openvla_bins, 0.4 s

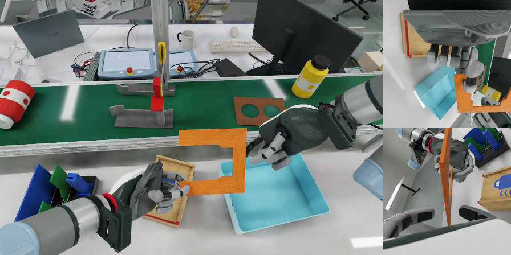R 146 72 559, -85 52 -6, -15 -13 98, 33, tips -27 94 209, -25 146 211, -33 93 138, -54 91 136, -77 93 132. L -8 152 560, 100 -1 0, 0 -18 98, 2, tips 4 119 189, 7 137 191, 21 107 130, 41 110 127, 63 116 119. Camera 825, 5 -56 -83

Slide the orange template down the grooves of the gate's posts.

120 133 128 128 128 128 73 128 128 128 128 128 128 128 128 128 128 128 128 128 128 128 128 128 128 128 128 128 0 128 128 128 128 128 128 128 128 128 128 128 128 128 128 128
